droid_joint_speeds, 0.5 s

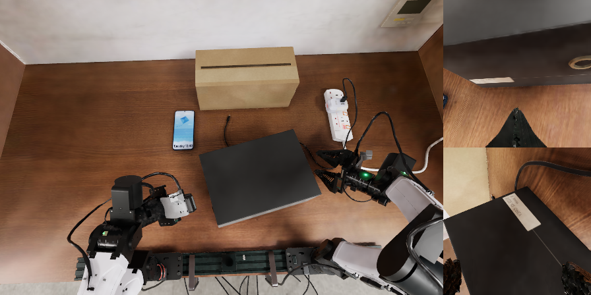R joints -38 87 36 -32 -62 25, 270 -272 96, 59 66 -47, -52 -14 -84, 71. L joints -5 42 20 -31 38 63, 185 127 112, 40 -66 -64, -92 -27 -30, 0. Camera 67 24 793, 36 0 -93, -4 -100 -1

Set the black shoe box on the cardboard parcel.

[0.01, 0.00, 0.00, 0.00, 0.00, 0.00, 0.22, 0.00, 0.00, 0.01, -0.01, 0.00, 0.01, 1.00]
